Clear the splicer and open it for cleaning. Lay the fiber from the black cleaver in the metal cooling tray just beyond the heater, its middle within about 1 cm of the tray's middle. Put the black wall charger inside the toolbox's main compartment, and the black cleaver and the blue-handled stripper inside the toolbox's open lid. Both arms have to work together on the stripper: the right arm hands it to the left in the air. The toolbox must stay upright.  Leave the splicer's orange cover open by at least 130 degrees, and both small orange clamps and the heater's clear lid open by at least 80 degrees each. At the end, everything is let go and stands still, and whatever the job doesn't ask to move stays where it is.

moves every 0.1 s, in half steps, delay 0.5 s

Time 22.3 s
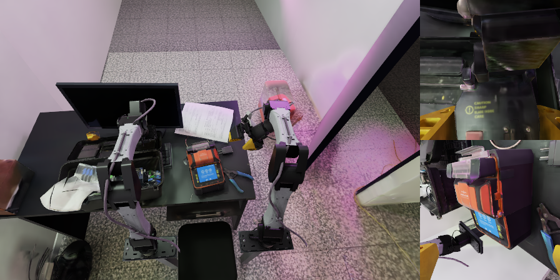C556 R526702377426567491566574507094 L422712397484589542597508521057

R478494491489504511500 L510478513509504495490
R489484495494504508500 L508480512508502497490
R490482498499502508500 L506480511507502499490
R490484498499502508500 L503480508506502500490
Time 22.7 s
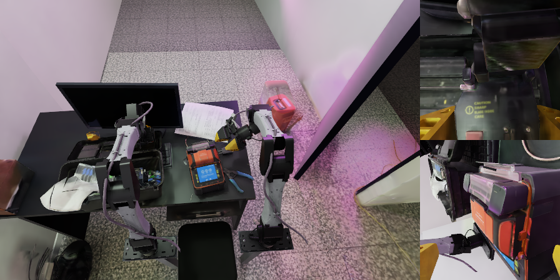C556 R508710381415550482548587511094 L420715397486590542598507517057

R490484498499502508500 L501482507
R493486497500500506500 L501482507
R494488498 L502482505
R496490498 L500484504
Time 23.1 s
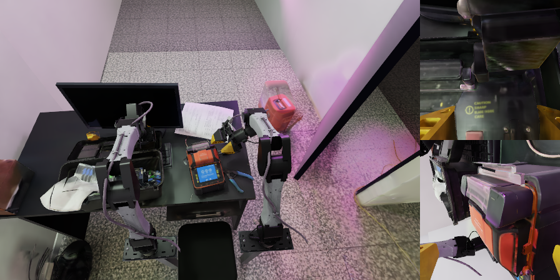C556 R504712380414547481547588506094 L421715397488590543599505516057

R496492498 L498484504
R498494499 L498486504
R500494500 L499488502
L500490500
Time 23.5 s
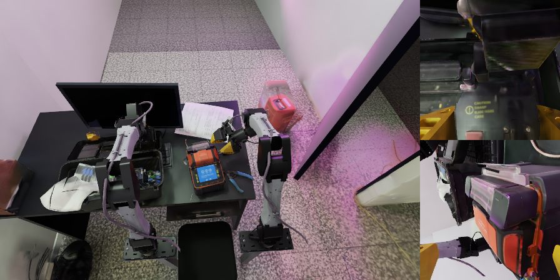C556 R504711380413545481545589505094 L421715398489589543599505516057

L500492500
L498496499
hold
hold
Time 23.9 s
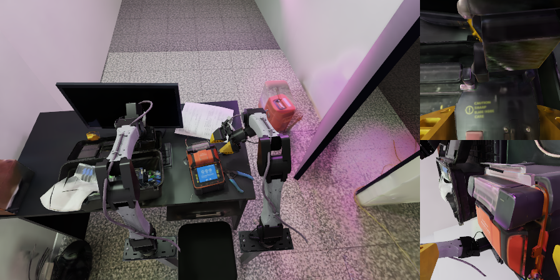C556 R503711380412544481544590505094 L421714398489589544599505516057

hold
L500518500
L500536500
L500550494496498498490
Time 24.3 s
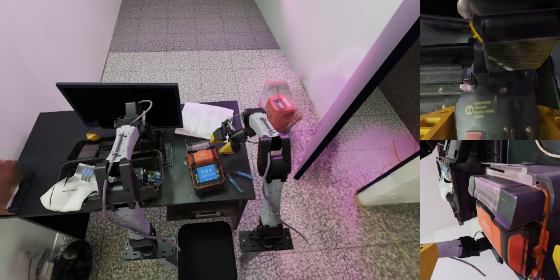C556 R503710380412544481544590505094 L421713398489588545599505516057

L502568479488498497490
L503568477486498496490
L502564479488498497490
L501558481488498497490
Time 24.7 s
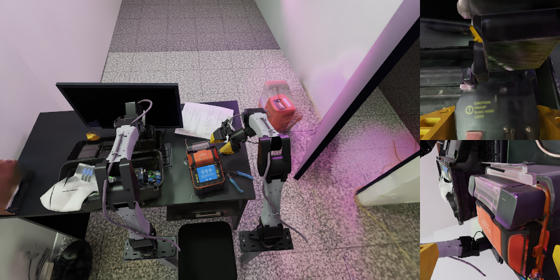C556 R503710380412544481544590506094 L421712400488587548599505516057

L502554479486498498490
L504548480486498496523
L501546481488498497523
L501546481488498497519
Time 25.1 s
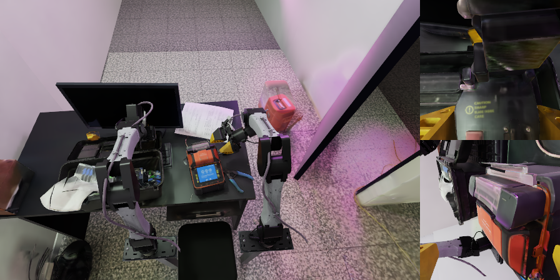C556 R503710380412544481544590506094 L420715401488586550599505516057

L503548477486498498500
L502546479486498498500
L502538486488498497500
L500530489490500498500
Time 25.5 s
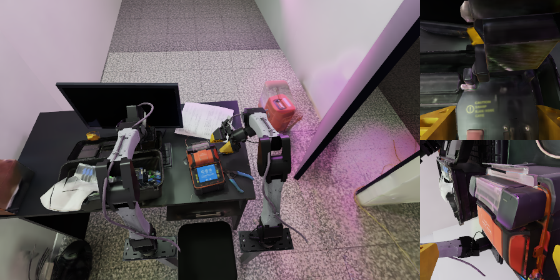C556 R503710380412544481544590506094 L420716401488586550599505516060

L501526492492500499500
L500520494494500500500
L502510496
hold
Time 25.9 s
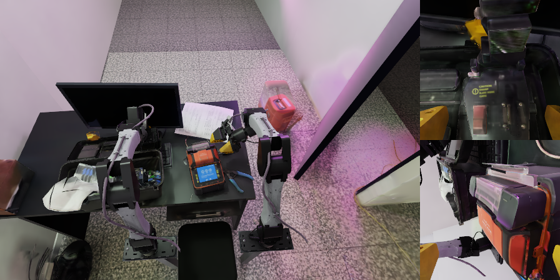C556 R503710380412544481544590506094 L421718400488586549599505516079

hold
hold
R491500496 L503480488
R480498492 L507458479
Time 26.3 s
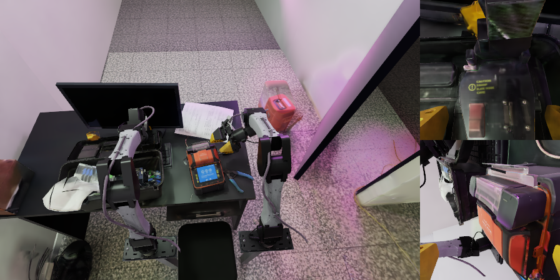C556 R503710380412544481544590506094 L421721399488588546599505516079

R472496484 L508430471
R469502476 L511400468508500501500
R481512477489502500500 L513376464517508501500
R492518484486502498500 L512360466524514499500
R501532487486502498500 L512346455529524499500
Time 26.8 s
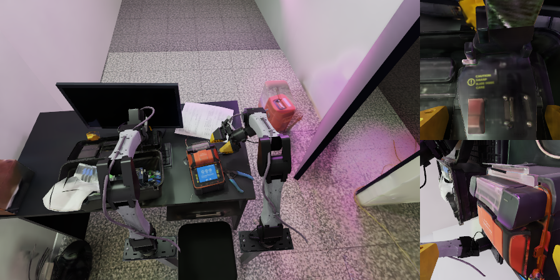C556 R503710380412544481544590506094 L421722398489589544599505516079

R505546489487502499500 L514344445529532497500
R505544489487502499500 L509344443532534496500
R505544489487500499500 L511346442532536496500
R503542488486500498500 L512370455529534497500
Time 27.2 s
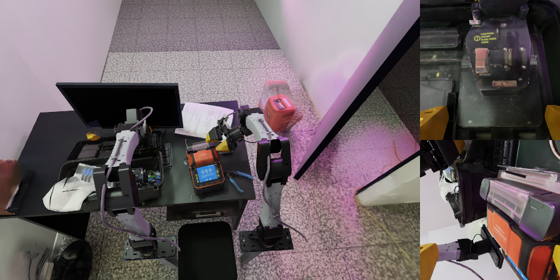C556 R499707380412545483544589512094 L422714387490592538599504516079

R503542488486500498500 L513392469526530500500
R491534485486500498500 L512426486522522500500
R479526483486500498500 L510448498517516501500
R479522483486500498500 L506458502514510502500
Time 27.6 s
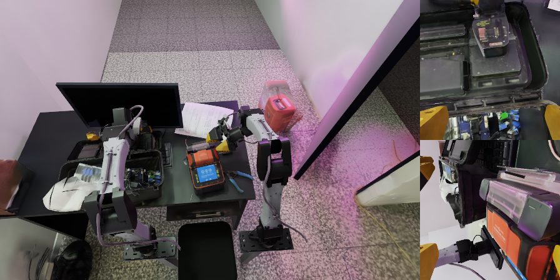C556 R499707380412545484543589512094 L424695376497589545600500505079

R481516483487500499500 L504458502514508502500
R482512482489498500500 L501458503514506504500
R485510483491498501500 L501460503514504504500
R488506486492498503500 L502466501512504503500
